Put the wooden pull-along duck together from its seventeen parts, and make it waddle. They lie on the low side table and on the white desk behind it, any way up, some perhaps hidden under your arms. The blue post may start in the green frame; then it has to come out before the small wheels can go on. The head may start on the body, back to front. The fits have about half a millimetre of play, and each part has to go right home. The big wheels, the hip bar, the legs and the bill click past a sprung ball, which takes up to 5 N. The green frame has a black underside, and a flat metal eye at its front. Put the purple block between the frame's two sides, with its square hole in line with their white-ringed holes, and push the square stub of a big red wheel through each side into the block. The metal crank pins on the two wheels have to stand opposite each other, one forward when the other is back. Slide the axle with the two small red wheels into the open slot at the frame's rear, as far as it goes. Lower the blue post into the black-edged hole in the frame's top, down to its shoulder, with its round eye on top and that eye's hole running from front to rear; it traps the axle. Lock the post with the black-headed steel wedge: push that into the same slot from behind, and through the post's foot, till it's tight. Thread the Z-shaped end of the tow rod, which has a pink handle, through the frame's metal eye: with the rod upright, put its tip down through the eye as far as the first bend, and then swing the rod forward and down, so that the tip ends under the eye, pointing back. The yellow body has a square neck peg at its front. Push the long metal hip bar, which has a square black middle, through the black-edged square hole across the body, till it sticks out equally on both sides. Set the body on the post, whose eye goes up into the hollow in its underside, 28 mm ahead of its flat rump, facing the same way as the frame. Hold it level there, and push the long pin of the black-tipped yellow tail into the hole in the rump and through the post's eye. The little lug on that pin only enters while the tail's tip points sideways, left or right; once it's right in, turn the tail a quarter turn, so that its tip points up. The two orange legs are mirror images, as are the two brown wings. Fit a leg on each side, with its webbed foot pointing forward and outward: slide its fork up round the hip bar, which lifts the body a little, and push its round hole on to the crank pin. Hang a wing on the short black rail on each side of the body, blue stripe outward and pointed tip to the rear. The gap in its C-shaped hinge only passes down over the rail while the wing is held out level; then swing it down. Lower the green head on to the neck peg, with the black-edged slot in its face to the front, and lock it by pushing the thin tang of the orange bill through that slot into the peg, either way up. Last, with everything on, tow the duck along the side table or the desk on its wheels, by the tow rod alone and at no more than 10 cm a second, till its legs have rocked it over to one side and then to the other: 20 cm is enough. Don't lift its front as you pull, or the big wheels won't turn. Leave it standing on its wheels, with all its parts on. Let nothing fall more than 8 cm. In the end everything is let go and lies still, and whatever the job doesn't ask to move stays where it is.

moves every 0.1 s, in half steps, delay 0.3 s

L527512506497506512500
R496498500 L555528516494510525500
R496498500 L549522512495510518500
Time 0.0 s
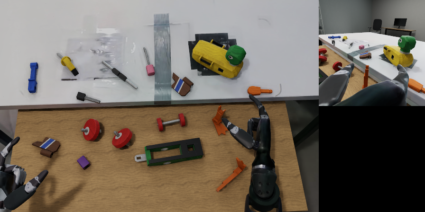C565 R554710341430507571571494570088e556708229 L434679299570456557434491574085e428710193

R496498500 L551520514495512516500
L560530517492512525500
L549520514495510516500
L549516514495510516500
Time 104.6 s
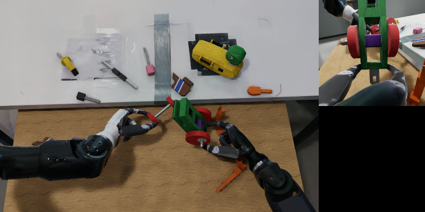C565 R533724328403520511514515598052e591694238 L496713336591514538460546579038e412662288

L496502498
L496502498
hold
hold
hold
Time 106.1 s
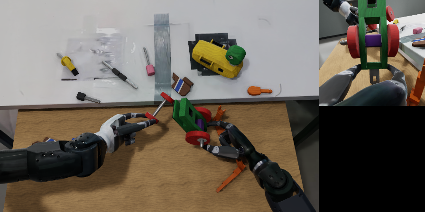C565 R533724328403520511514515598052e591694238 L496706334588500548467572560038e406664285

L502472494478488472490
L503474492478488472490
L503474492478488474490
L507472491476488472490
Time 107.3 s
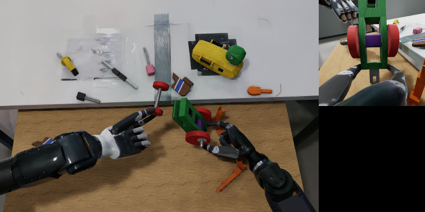C565 R533724328403520511514515598052e591694238 L498689330566484573511599512038e403673277

L523466490478494470490e533550481
L527470492478496472490e542556479
L531478492480496473490
L531482490482498479490
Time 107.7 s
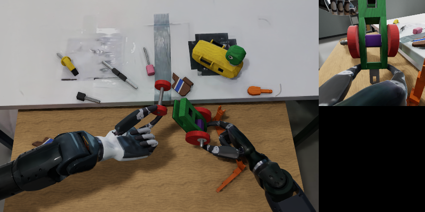C565 R533724328403520511514515598052e591694238 L501683329559484579530595497038e405677276

L519488492491500489490
L514500495e525526488
L510512495e523530484
L513518493
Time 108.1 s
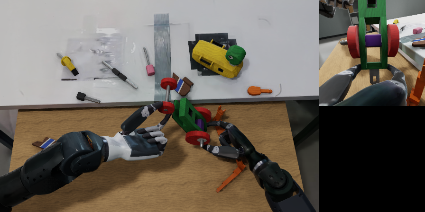C565 R533724328403520511514515598052e591694238 L505679328554486583544589487038e411685273

L512514493
L510512495
L512512493
L512514495
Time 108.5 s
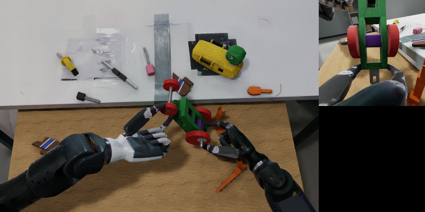C565 R533724328403520511514515598052e591694238 L506680328553486583546588486038e414688271

L510508495
L508504495e512510495
L506500496e510510495
L506502496
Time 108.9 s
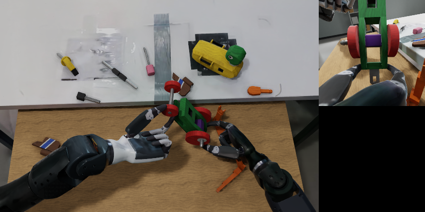C565 R533724328403520511514515598052e591694238 L507682328553486584546588486038e415689271

L504502498
L504500498
L504500498
hold
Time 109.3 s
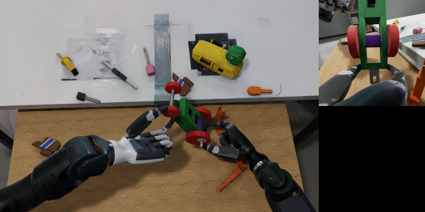C565 R533724328403520511514515598052e591694238 L507682327553486583546588486038e416691270

hold
hold
hold
hold
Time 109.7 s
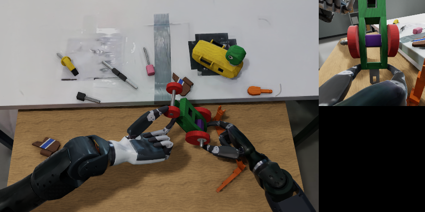C565 R533724328403520511514515598052e591694238 L508682327554485583546588486038e416691270

L500504500
L500508498
L498512498
L498512498
L498512500
L498512498
L500510498
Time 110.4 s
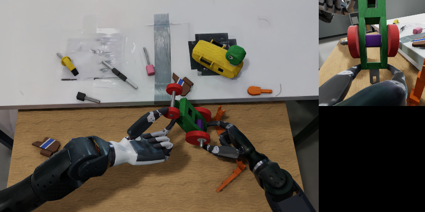C565 R533724328403520511514515598052e591694238 L508683327554485583545588486038e416691269

L500506500
hold
hold
hold
